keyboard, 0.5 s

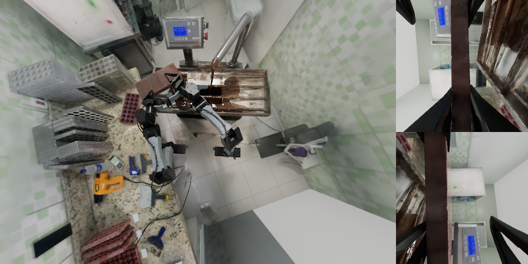R -184 596 371, -81 -1 58, 1 -100 -1, 92. L -291 627 308, 1 10 100, 4 99 -10, 24. Camera 957, -3 99 12, 100 3 0

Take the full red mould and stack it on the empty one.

R> r1 x1 L> f1 x24
